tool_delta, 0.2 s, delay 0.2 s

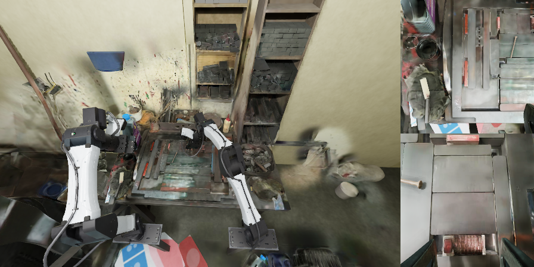R -87 834 592, -60 80 6, 5 -4 100, 53. L -331 569 398, 2 87 49, 100 0 -4, 98. Camera 885, -1 78 63, 100 1 0

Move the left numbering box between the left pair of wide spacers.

R484496521504498503501 L500500500
